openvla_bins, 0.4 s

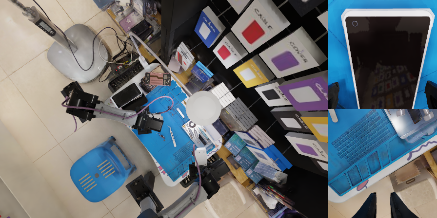R 162 268 1039, -1 -3 100, 100 -8 1, 14. L -102 59 1162, 0 5 100, 10 99 -5, 88. Camera 1195, 0 -5 -100

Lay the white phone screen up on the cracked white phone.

128 128 128 128 128 128 38 128 128 132 128 129 128 255
